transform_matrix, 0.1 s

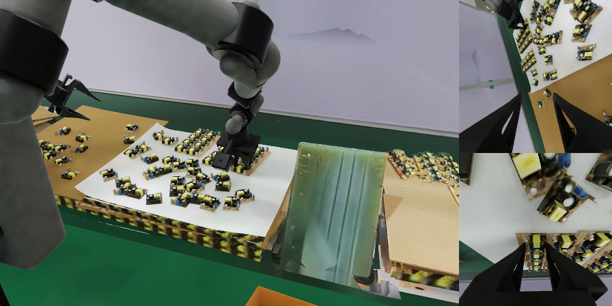R 474 -272 20, 26 -6 -96, 19 98 -1, 36. L 392 128 170, 45 -65 -61, -52 36 -77, 55. Camera -343 -499 522, 83 27 -48, 31 -95 0
right matrix: -0.948 0.190 0.257 0.474 0.182 0.982 -0.057 -0.272 -0.263 -0.007 -0.965 0.020; gripper: 0.036
left matrix: -0.723 -0.524 0.451 0.392 -0.667 0.356 -0.655 0.128 0.182 -0.774 -0.607 0.170; gripper: 0.055

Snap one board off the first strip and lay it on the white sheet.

right matrix: -0.949 0.191 0.252 0.474 0.184 0.982 -0.052 -0.271 -0.257 -0.003 -0.966 0.014; gripper: 0.038
left matrix: -0.723 -0.523 0.451 0.392 -0.666 0.358 -0.654 0.128 0.181 -0.774 -0.607 0.170; gripper: 0.056
